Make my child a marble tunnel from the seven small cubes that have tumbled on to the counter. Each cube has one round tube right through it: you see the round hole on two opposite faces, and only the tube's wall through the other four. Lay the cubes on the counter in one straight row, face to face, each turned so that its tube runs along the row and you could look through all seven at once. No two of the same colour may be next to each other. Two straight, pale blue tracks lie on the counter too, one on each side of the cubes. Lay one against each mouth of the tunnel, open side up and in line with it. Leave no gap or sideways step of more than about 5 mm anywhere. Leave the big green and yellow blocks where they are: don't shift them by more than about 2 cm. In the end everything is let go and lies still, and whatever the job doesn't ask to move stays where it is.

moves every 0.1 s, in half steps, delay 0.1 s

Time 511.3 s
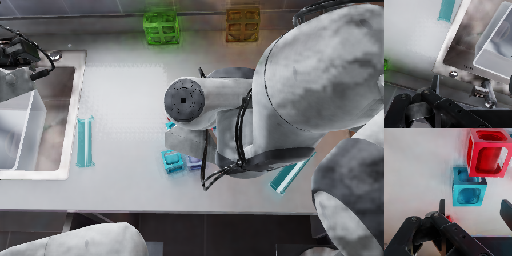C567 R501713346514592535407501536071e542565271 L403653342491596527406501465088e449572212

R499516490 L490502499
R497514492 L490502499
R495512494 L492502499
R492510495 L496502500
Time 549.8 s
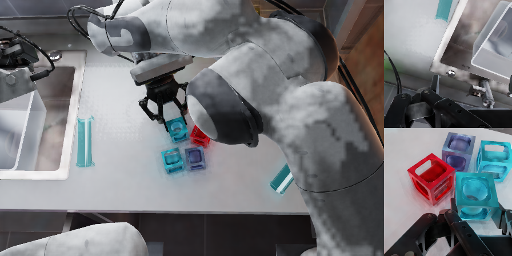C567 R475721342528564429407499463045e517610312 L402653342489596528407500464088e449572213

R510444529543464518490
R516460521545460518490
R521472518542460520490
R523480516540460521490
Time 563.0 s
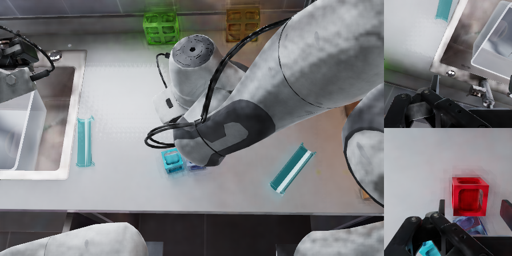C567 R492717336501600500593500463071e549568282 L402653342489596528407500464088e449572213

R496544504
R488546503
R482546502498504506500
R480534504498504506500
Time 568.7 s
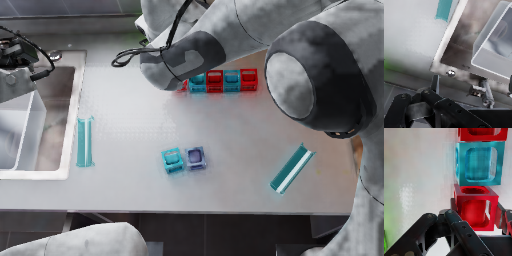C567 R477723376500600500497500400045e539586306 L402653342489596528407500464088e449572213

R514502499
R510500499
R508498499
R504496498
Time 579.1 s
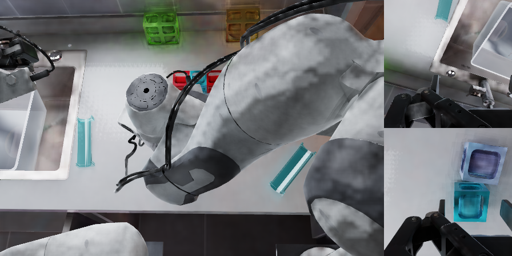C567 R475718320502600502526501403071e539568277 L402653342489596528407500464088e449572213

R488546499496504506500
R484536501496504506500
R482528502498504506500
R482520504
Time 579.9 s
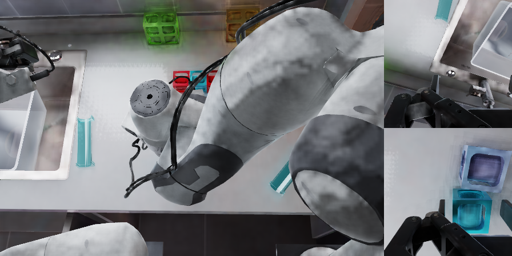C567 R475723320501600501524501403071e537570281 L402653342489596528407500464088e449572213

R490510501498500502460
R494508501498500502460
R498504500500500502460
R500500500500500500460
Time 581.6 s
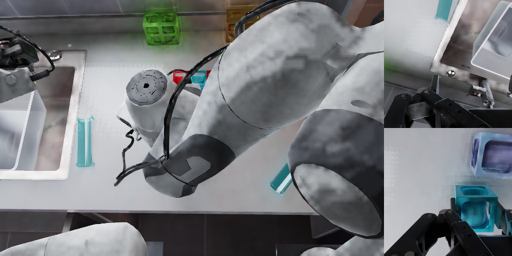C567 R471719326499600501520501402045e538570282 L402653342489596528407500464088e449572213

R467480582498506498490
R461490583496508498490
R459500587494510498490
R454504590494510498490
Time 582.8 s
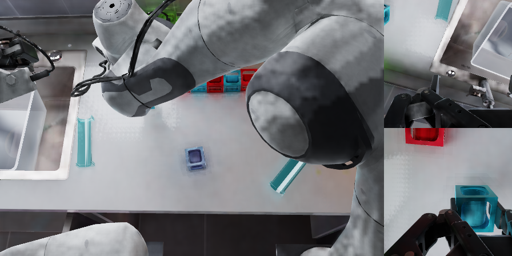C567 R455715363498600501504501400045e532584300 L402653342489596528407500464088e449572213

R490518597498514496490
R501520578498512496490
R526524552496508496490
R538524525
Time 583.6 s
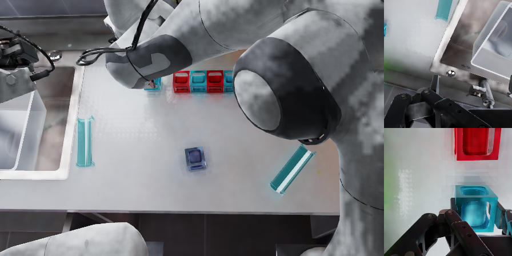C567 R460721376500600500495500400045e531591307 L402653342489596528407500464088e449572213

R535506495500494500490
R531504495500494500490
R531500495502494500490
R523496494502494500490
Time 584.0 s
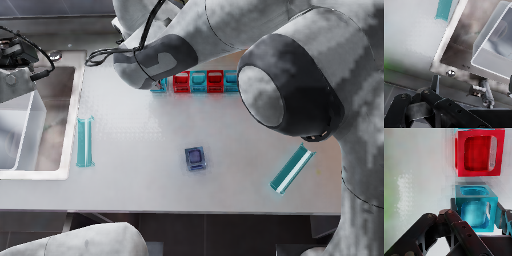C567 R464723376500600500495500400045e532591307 L402653342489596528407500464088e449572213

R519492494502494500490
R515488493500494500490
R512486495500494500490
R512486495500494500490
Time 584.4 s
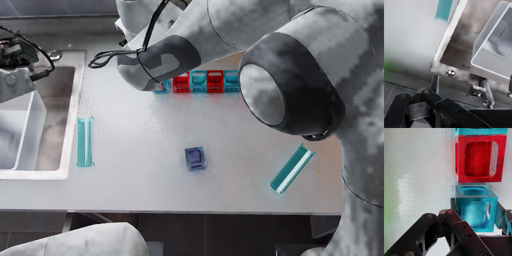C567 R464723376500600500495500400045e532590307 L402653342489596528407500464088e449572213

R512486495
R515490493
R515494493
R513500493
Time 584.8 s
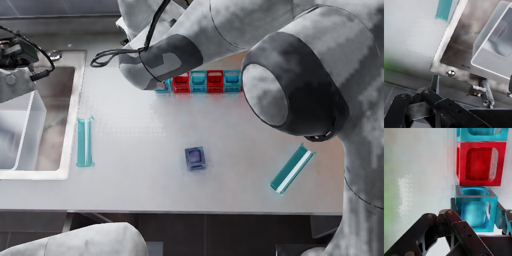C567 R466722376501600500497500400045e533589307 L402653342489596528407500464088e449572213

R510504495
R504506496
R500504496
hold
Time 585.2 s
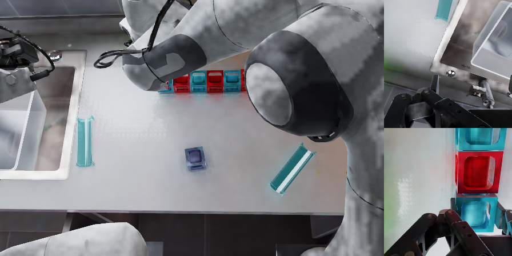C567 R468723376501600500497500400045e534589306 L402653342489596528407500464088e449572213

hold
hold
hold
R498500500500500502526
R498500500500500502526
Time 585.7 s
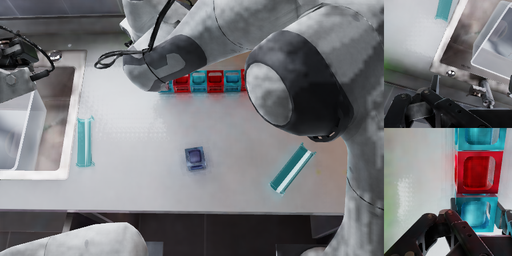C567 R468723376500600500497500400045e534589306 L402653342489596528407500464088e449572213

R498500500500500500526
R498500498500500500518
R498500498500500500509
hold
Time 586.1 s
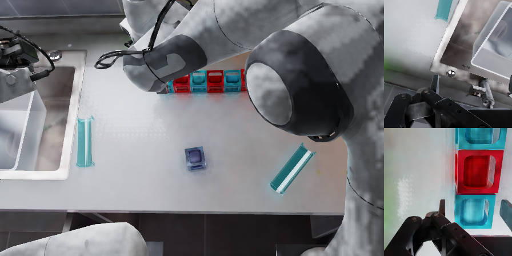C567 R468723376500600500498500400071e534589306 L402653342489596528407500464088e449572213

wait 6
R500476500
R500452500
R505426486500510500500
R513406469498520500500
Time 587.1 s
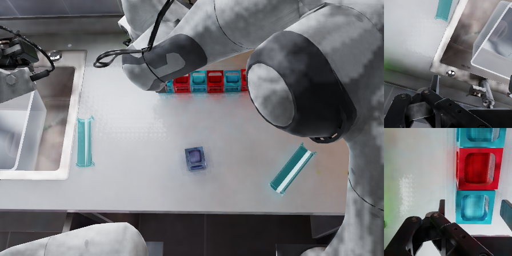C567 R467719377499600502497502400071e535586304 L402653342489596528407500464088e449572213

R523424446496534498500
R530448428496546498500
R535476417496554498500
R536492413496556498500
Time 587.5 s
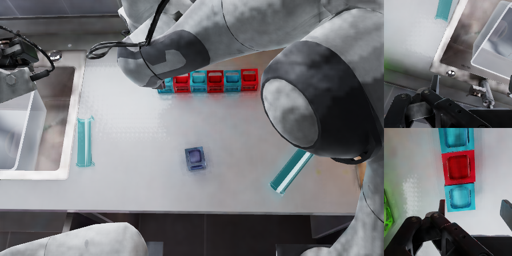C567 R470709370499600501480501402071e537579297 L402653342489596528407500464088e449572213

R531498414498558498500
R527498418500558500500
R525494422500560500500
R525492424502560500500
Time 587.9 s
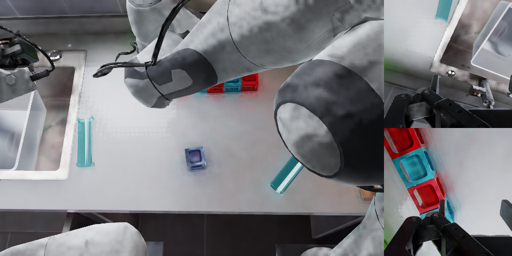C567 R474710358500600499455499411071e538574289 L402653342489596528407500464088e449572213

R526490426502560500500
R526490426502560500500
R526490426502560500500
R524490426502560500500
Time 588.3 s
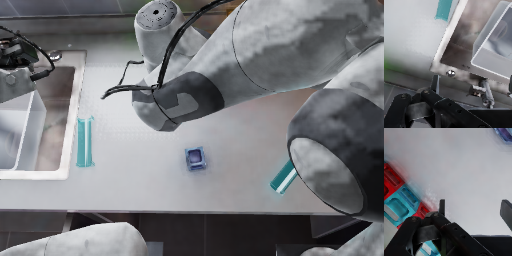C567 R479710347500600499432499427071e540570282 L402653342489596528407500464088e449572213

R524490426502558500500
R522490426502558500500
R522488428502558500500
R520488429502558500500
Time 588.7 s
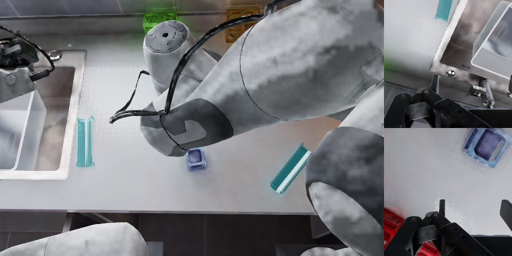C567 R483711336501600499415500448071e541566274 L402653342489596528407500464088e449572213

R517488437504554500500
R515490443504548500500
R510494453502542502500
R505498460502536502500
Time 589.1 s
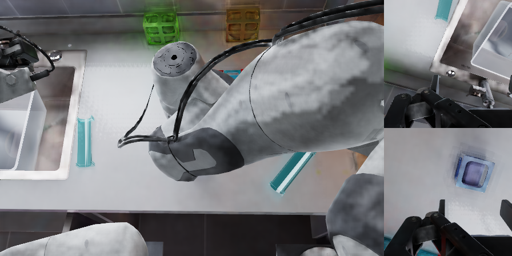C567 R487711327501600500405501469071e543564267 L402653342489596528407500464088e449572213

R501502468502530502500
R496506474502526502500
R492510477500520502500
R487510483500518502500
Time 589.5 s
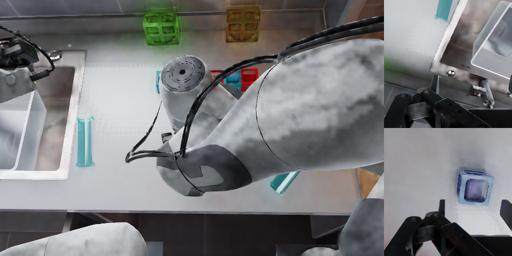C567 R490713322501600500402501481071e544563264 L402653342489596528407500464088e449572213

R485506489500512502500
R483508493500510502500
R482510494500508502500
R480512496500508502500
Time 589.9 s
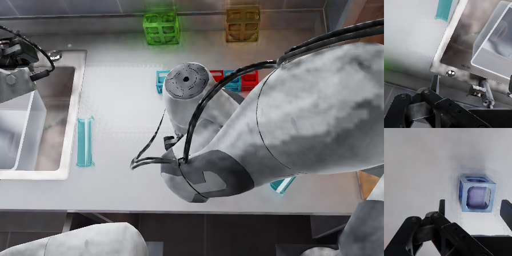C567 R490714321501600500401501485071e544563264 L402653342489596528407500464088e449572213

R480514496500506502500
R478516498
R478516500
R478514500
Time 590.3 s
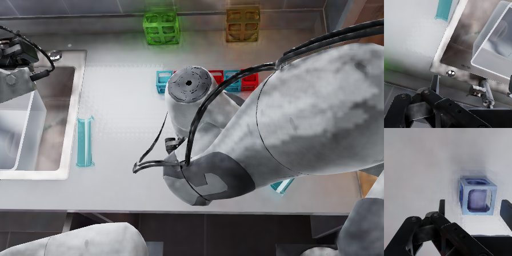C567 R491715320500600500401500486071e544563265 L402653342489596528407500464088e449572213

R478512502
R480510502
R480508502
R480506504
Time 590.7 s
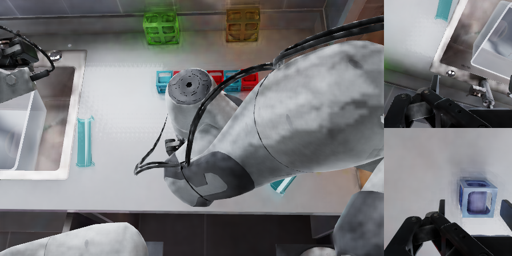C567 R490716320500600500401500486071e543564266 L402653342489596528407500464088e449572213

R480506504
R482506504
R483504507
R489502507
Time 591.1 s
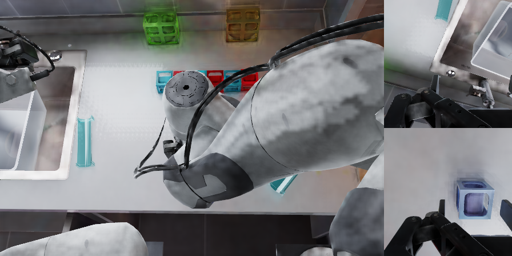C567 R489717320500600501401500487071e543564267 L402653342489596528407500464088e449572213

R495500508
R500500504
hold
R504498498
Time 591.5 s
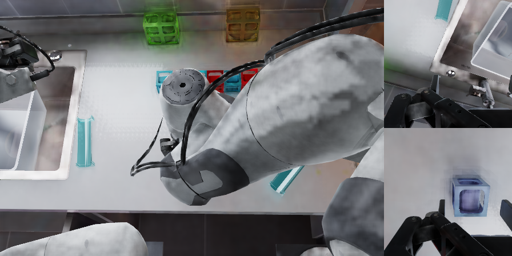C567 R487717321499600500401500487071e542565268 L402653342489596528407500464088e449572213

R504498498
R504498498
R504498498
R504498498
R502498498
R502498498
R502498498
R502498498
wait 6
R502508498
R502518496
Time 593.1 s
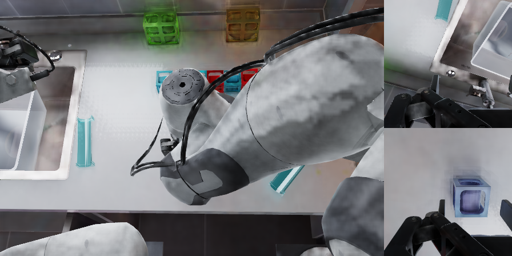C567 R488717321500600500401500487071e542565268 L402653342489596528407500464088e449572213

R502530494
R501542494
R496546496
R494548496
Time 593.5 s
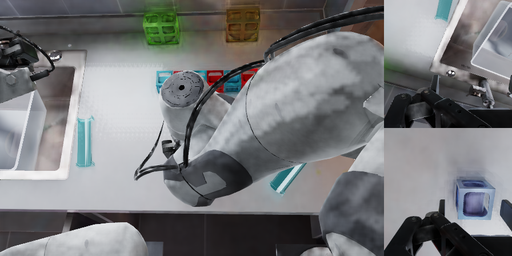C567 R489719320502600501401502486071e541565270 L402653342489596528407500464088e449572213

R492538497
R490528499
R488520499
R488514501
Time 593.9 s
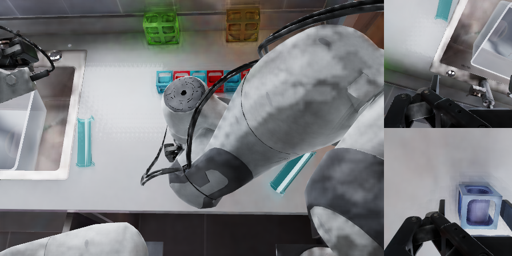C567 R489722320502600500401502486071e540566273 L402653342489596528407500464088e449572213

R488512501
R488512503
R490512501500502502460
R494510501500500502460
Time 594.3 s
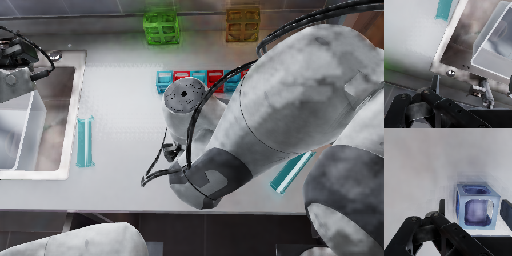C567 R488723320501600500401501487067e540567274 L402653342489596528407500464088e449572213

R496506502500500500460
R496502502500500500460
R498500502500500500460
R500500500500500500460
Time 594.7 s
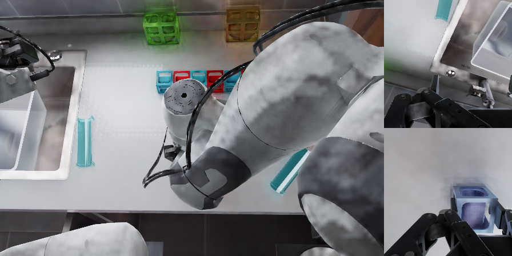C567 R488724320500600500401500487045e539567275 L402653342489596528407500464088e449572213

R500500500500500500460
R500500500500500500460
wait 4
R498476504500498500490
R495454508500494500490
R484442527500480500490
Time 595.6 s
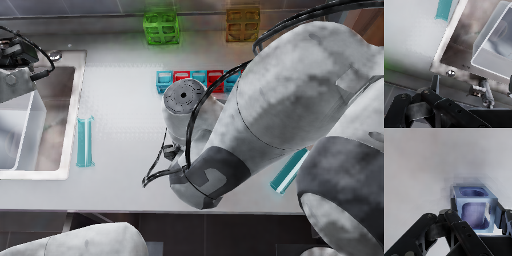C567 R487723321500600501401500487045e539567274 L402653342489596528407500464088e449572213

R474434544498464498490
R467440557498454498490
R462452567498448498490
R460466569496446498490
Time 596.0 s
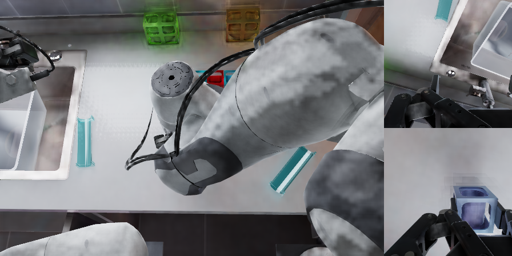C567 R482716329500600502405500469045e540567273 L402653342489596528407500464088e449572213

R458476569496444498490
R456484571494442498490
R456488573494440498490
R454488574494440498490
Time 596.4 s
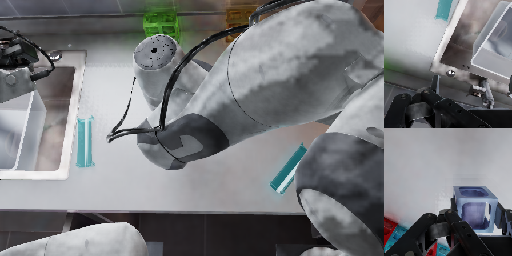C567 R475712339500600503416501445045e538568278 L402653342489596528407500464088e449572213

R454486574494440498490
R452486574494440498490
R450484574494440499490
R449484576494440499490
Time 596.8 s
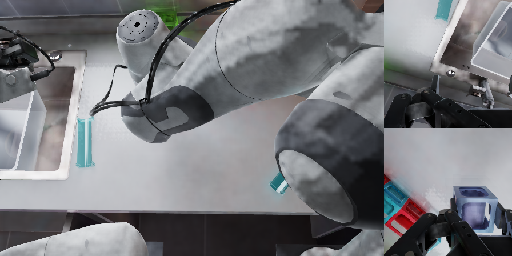C567 R468710350500600502434502425045e536572285 L402653342489596528407500464088e449572213

R449484576496440500490
R449482576496440500490
R447482576496442500490
R447482576494442499490
